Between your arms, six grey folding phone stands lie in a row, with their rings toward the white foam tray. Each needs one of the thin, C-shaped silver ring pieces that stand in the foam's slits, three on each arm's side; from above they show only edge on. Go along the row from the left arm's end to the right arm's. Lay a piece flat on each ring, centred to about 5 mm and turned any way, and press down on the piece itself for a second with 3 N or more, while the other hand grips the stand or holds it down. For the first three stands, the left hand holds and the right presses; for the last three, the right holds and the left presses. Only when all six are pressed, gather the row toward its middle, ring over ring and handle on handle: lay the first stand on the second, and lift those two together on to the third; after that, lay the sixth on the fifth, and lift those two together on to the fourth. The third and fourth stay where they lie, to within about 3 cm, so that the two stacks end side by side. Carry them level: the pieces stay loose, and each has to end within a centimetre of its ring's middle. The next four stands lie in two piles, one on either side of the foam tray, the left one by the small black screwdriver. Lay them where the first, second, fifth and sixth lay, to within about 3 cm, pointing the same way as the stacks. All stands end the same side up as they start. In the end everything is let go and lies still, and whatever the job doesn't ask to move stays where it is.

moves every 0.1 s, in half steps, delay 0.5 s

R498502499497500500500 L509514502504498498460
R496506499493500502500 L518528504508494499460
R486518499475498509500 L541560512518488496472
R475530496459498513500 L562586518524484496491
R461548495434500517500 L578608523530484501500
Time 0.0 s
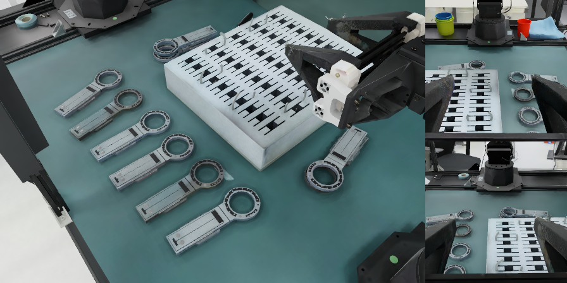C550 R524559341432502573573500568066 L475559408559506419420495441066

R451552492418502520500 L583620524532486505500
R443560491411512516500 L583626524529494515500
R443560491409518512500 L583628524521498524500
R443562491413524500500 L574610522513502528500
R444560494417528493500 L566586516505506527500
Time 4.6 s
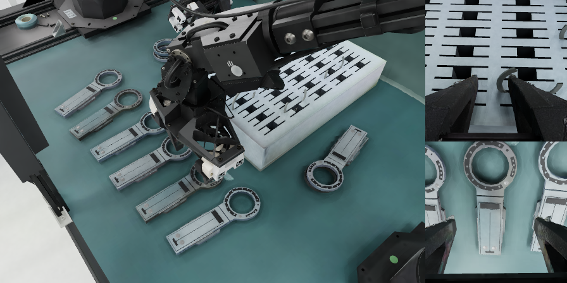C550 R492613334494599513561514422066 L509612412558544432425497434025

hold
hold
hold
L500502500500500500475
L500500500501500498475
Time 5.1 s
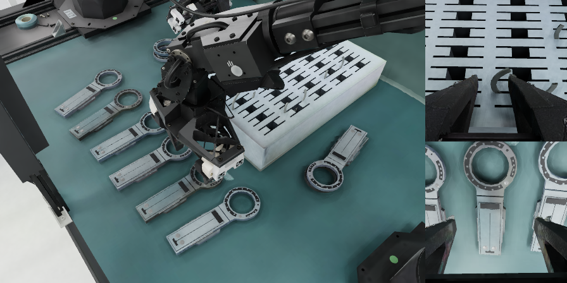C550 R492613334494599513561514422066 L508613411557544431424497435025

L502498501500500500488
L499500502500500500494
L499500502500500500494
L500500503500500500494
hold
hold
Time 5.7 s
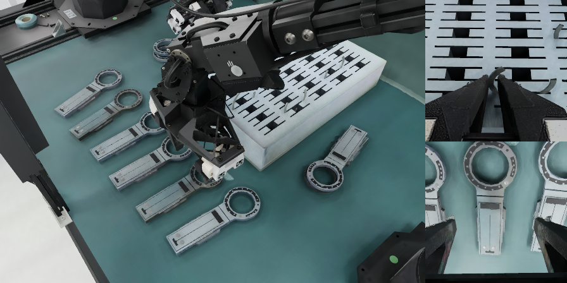C550 R492613334494599513561514422066 L508613411557544431424497435006

L500496500
L499494502
L502478501
L502464501
L503452502
L503446500
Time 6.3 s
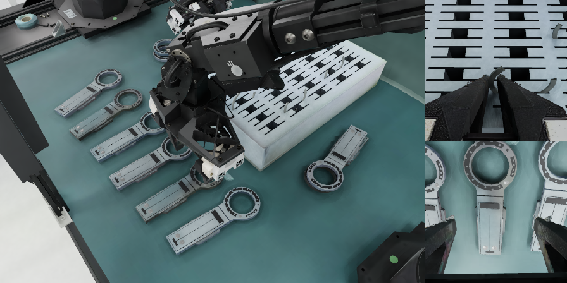C550 R492613334494599513561514422066 L508613411557544431424497436006

L503452500
L503460500
L484476495512502494494
L467488494521504493494
L430498483535510494494
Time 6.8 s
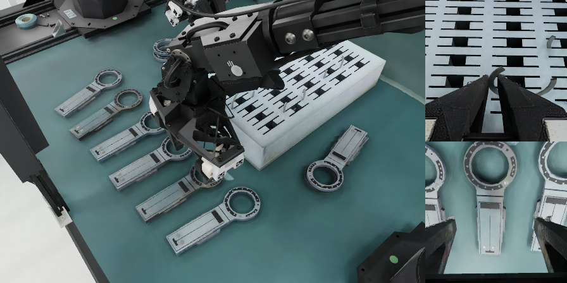C550 R492613334494599513561514422066 L507607411556545431424496435006

L401510483547514499494
L380516482554520502494
L376516486557524502494
L377520488563526507494
L379524489567526512495
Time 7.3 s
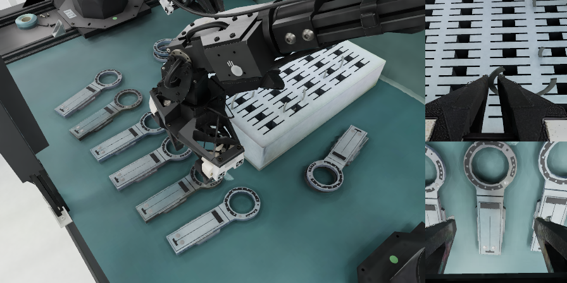C550 R492613334494599513561514422066 L504601410557548434423504436006

L391528486577524522494
L403536487586522527494
L415550492598514541494
L419556493604510549495
L430552496597504551494
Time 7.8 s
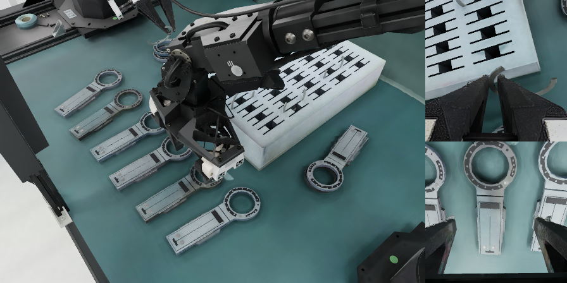C550 R492613334494599513561514422066 L479603406546574451413527458006

L438544495586502549494
L457528497558500536494
L473516499537500524494
L487504497516500512494
L494498501508500506494
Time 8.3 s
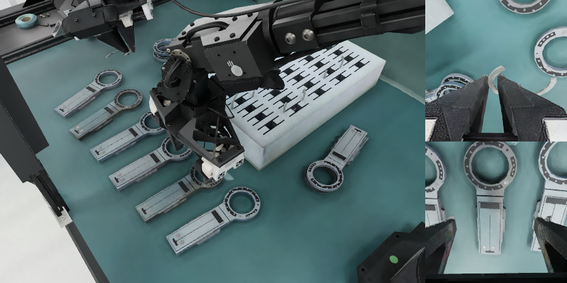C550 R492613334494599513561514422066 L458613404518598509402519490006

L500494500
L502494501
L502496501
L502496501
hold
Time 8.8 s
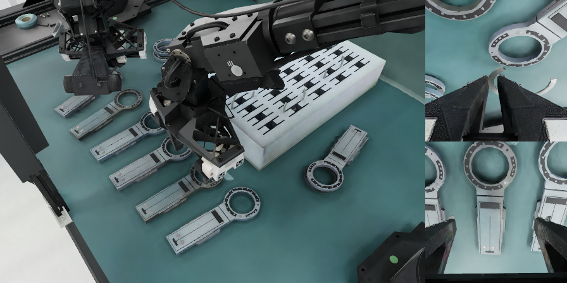C550 R492613334494599513561514422066 L451619404497590543400500494006

hold
hold
hold
L501506498
L500516500
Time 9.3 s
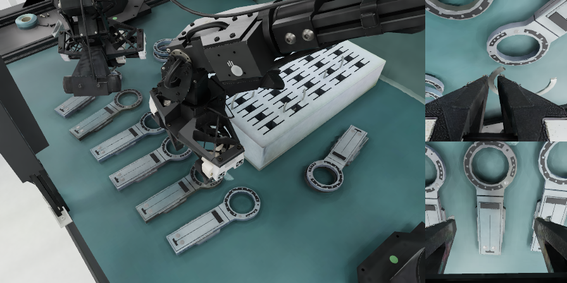C550 R492613334494599513561514422066 L451619404497590544400499494006

L500528497
L500536500
L498532503
L499526507
L497518510
L496512512
L497508513
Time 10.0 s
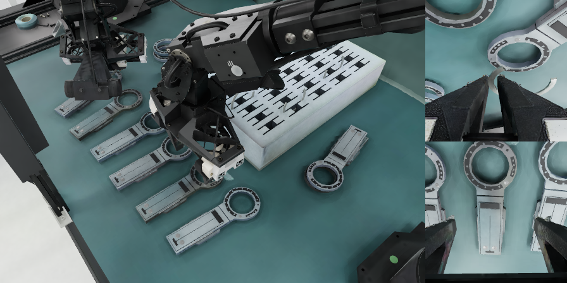C550 R492613334494599513561514422066 L451621403497590543400499494006

L497506513
L497506513
L498504509
L499502504
hold
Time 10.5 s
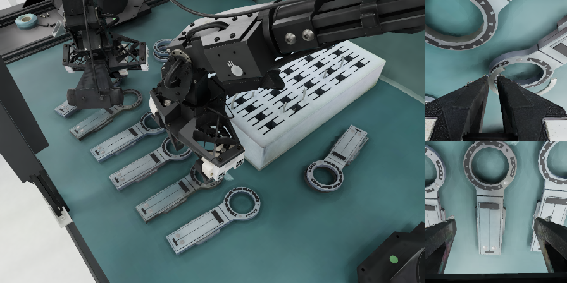C550 R492613334494599513561514422066 L451625402497590542400499495006

hold
hold
hold
R497498500500500500460 L500500500500500500514
R497498500500500500460 L500500500500500500510
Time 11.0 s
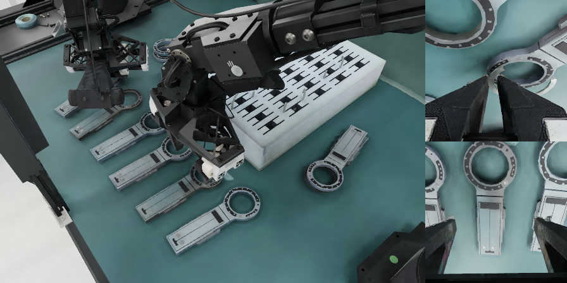C550 R492613334494599513561514422066 L451625403497590544400499494006

R500500500500498500460 L500500500500500500507
R499500502500500500467
R497500500500500500480
hold
hold
hold
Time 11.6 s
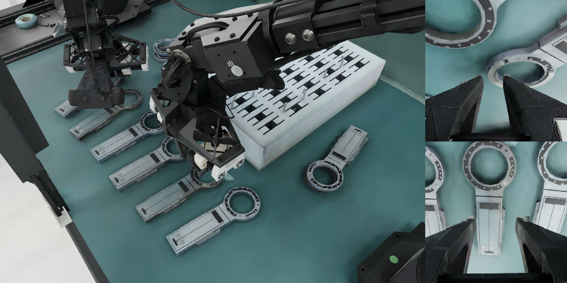C550 R492613334494599513561514422027 L451625403497590544400499494016

hold
R488500516503500502500 L500494500
R479500530505502504500 L500490500
R459496565509504507500 L493480492496506499500
R444494591514504511500 L488468486492512501500
R433496621517506514500 L468464462477530507500
R425494634522506514500 L449466442464548510500
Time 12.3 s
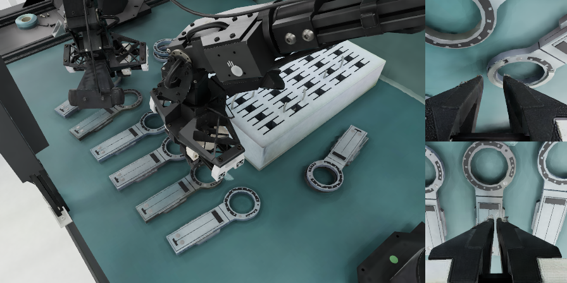C550 R492613334494599513561514422000 L451626403497590544400499494016

R420492641523506516500 L426476422452566513500
R420490641525504517500 L412486411445576515500
R420486641526502518500 L419496421449568513500
R419486642528502519500 L433504433455556513500
R420484643530502521500 L459508455471534508500
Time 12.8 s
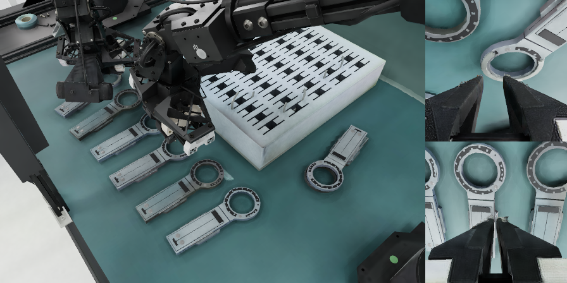C550 R480613350488597521558524422000 L448622400499592538400497505016

R419482642531502522500 L475508473483518505500
R426484630530500521500 L487504487490508503500
R435486619528500519500 L491502495496504502500
R452490590522500514500 L492500497
R467494565515500510500 L492498497
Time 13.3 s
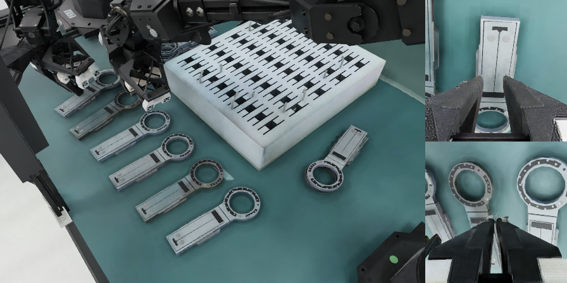C550 R461613378478590538552544427000 L433623384500600505416497553016

R481488541511500506500 L494498495
R490484525508500503500 L494498498
R496478518506500502500 L494500498
R499470514506500505500 L497498498
R500472513505498504500
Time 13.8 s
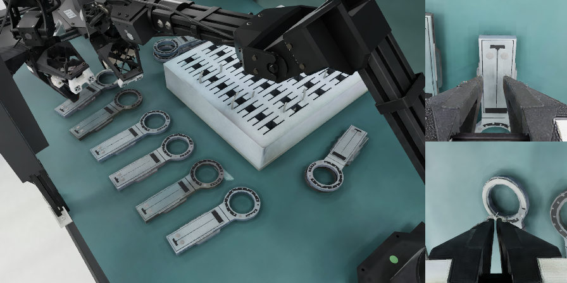C550 R446616401468580552545561435000 L432624381498600500418499557016

R501472511505500504500
R503474512
R503474512
R503472512
R501474511
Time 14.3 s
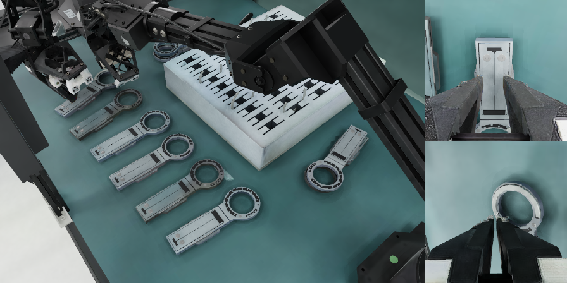C550 R444618404468578553545562436000 L431624381498600500419498558016

R499476507
R498478503
R497482500
R499488502
R498492499
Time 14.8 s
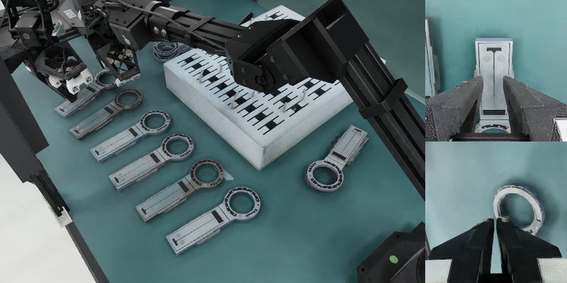C550 R445618405468578553545562436000 L431624381498600500419498558016

hold
hold
hold
hold
R498504499
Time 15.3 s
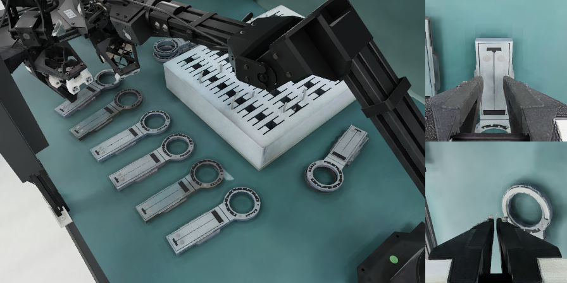C550 R445615406467577555544564437000 L431624381498600500419498558016

R503516502 L500504497
R506524505 L498508496
R511544509 L497516498
R521568512 L495522496
R521574509 L496524502
R519574505497500495500 L495520503
R514574496495500493500 L497516508
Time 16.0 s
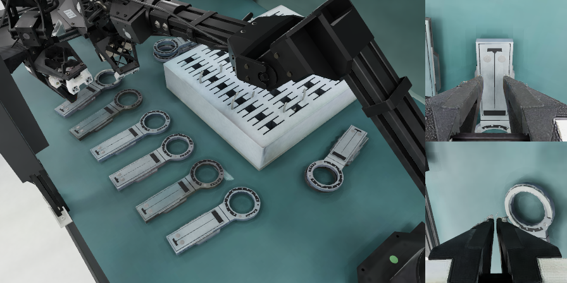C550 R444614406466576555544565437000 L431624381498600500419499558016

R513572493495500493500 L497512508
R512566491494500495500 L497512508
R512562491494500495500 L497510510
R510554490494500495500 L497510510
R511550493494502495500 L497510510
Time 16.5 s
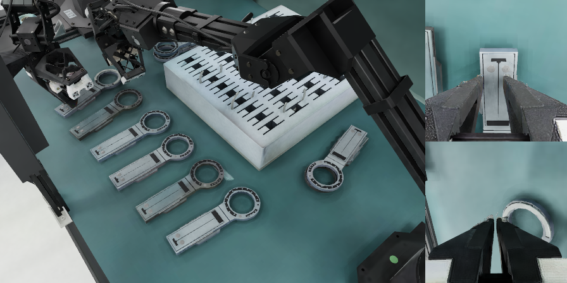C550 R446619408464574557542567439000 L431626380498600498419499558016

R509548492494502495500 L497510510
R511544493494502495500 L495510509
R511546493494502495500 L497508508
R511544493494502495500 L495510509
R508534496497500495500 L497510510
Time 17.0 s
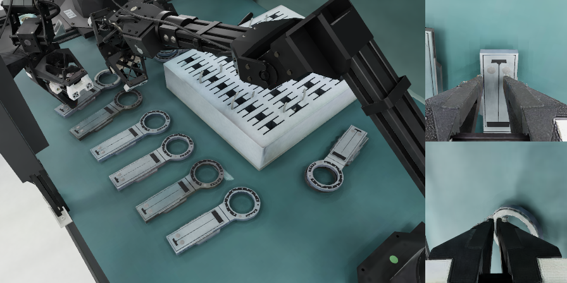C550 R446623408464574556543567440000 L431626379498600498419500558016

R507520498 L497508508
R506518499 L497510508
R506518499 L495510509
R505516497 L495510509
R507516498 L497510508
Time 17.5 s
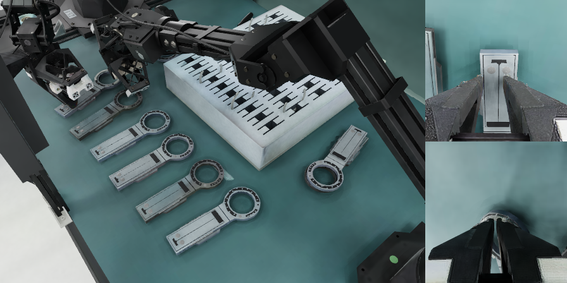C550 R447626407465576555544565438000 L431626379498600498419500558016

R505516497 L497510510
R506514499 L497510508
R507516498 L497510510
R504516495 L498510509
R507516498 L495510509
R507516498 L495510509
R507516498 L498508509
R507516498 L497510508
R504510498 L497510508
R501504498 L497510510
R499486502 L497504510
R499468504 L497496508
R506450489494500498500 L496478505
R510436477494500498500 L496460505
R530428445489500494500 L497450498
R545428416485500490500 L501446493
R559440389480500490500 L499462492
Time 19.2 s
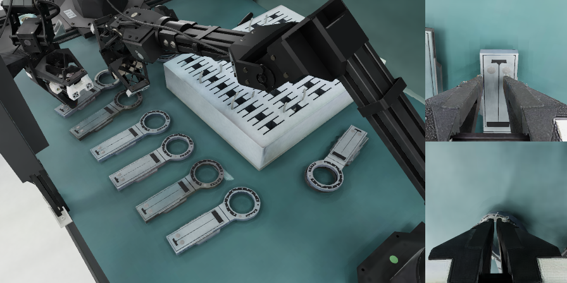C550 R447626407466577555545564438000 L431626380498600498419499558016

R561452370479500488500 L499474492
R561460357479498488500 L504482495494500498500
R562464356479496488500 L507482498491498495500
R567470357480496490500 L534476512477490487500
R570472359480496490500 L557474527466484478500
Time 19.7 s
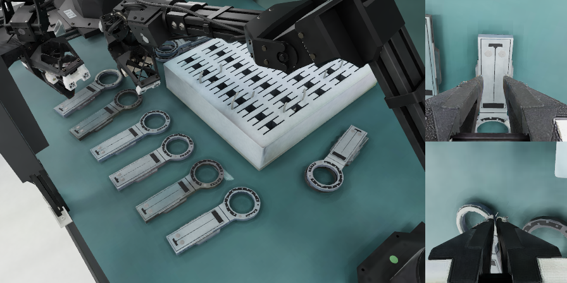C550 R457621398474585546548553430000 L431621381498600502419498558016

R571476360480496490500 L591466546450474473500
R571478360483496489500 L620462558438464469500
R573482359485494490500 L636458566430458473500
R574486357485494490500 L637460572430456478500
R566490374485492490500 L634462575433454485500
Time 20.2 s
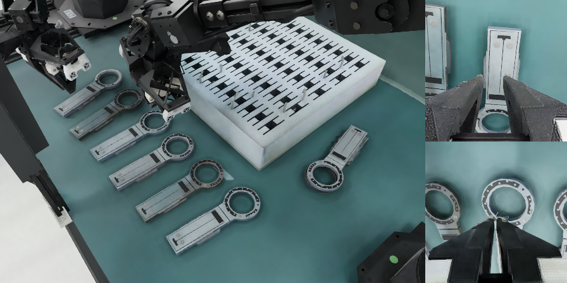C550 R474617369484594531553534423000 L433617382503600493417506555016

R559492389487492490500 L632464575436454491500
R541496422492494494500 L632468575441452494500
R525500446495496496500 L632472578447450496500
R512502469 L630484577452452503500
R504502482 L628496577453454509500
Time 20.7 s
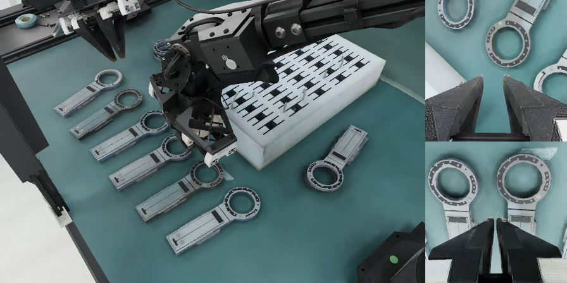C550 R491613340491598519558520421000 L459607394529582452410540514016

R501502488 L628514577457462519500
R499502489 L625526578455468528500
R499502489 L616520566458478528500
R499502489 L605514557460486525500
R499502492 L572512538472494519500
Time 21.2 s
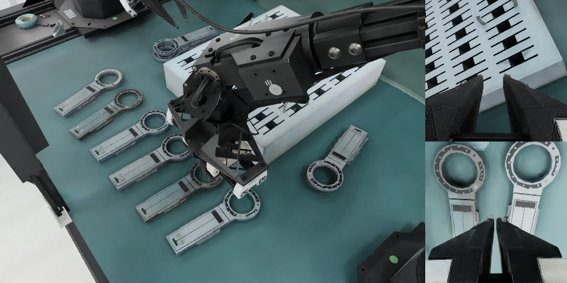C550 R498612328494599515561516422000 L489600411554555436416537461016

R501502496 L546508526483498512500
L521504512491500505500
L511500506
L508500506
L508500506
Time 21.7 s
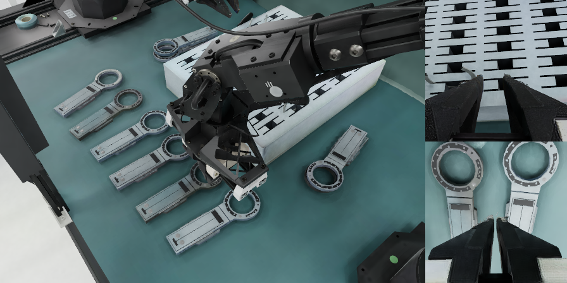C550 R498612327494599514561515422000 L514605425557546432422504437016

L508500506
L508500506
L508498506
L505500504
hold
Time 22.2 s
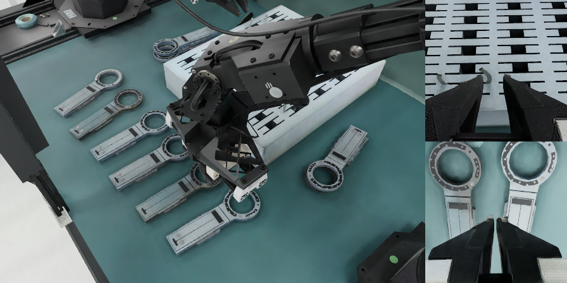C550 R498612327494599514561515422000 L517606426555544429422498438016

hold
hold
hold
hold
L502508497501500498508
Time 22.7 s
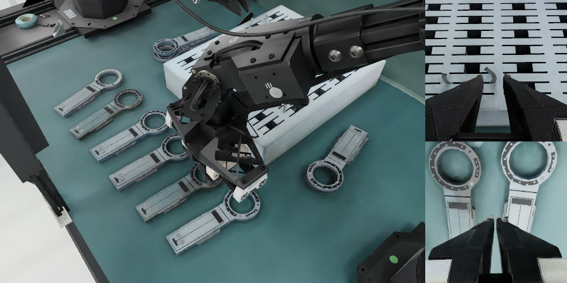C550 R498612327494599514561515422000 L518606427556544429422497437016

L507514491500498500508
L512524484502498501505
L514530476
L511530473
L510524475
L506514482
L501508486
L497504490
